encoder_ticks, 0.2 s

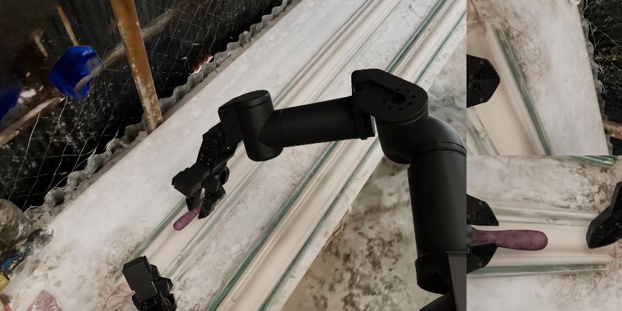R joints -93 -62 113 -90 -31 12 54, 489 -263 74, 4 38 -93, 100 5 6, 23. L joints -31 17 -54 -103 64 47 49, 486 -81 42, 67 -32 -66, -42 -91 2, 0. Camera 172 -11 932, 34 -43 -84, -79 -62 0
993,1346,3332,1022,1698,2183,2659,23,1697,2236,1432,879,2774,2579,2608,0

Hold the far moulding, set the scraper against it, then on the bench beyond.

998,1351,3330,1028,1697,2178,2653,0,1698,2240,1425,889,2774,2579,2607,0
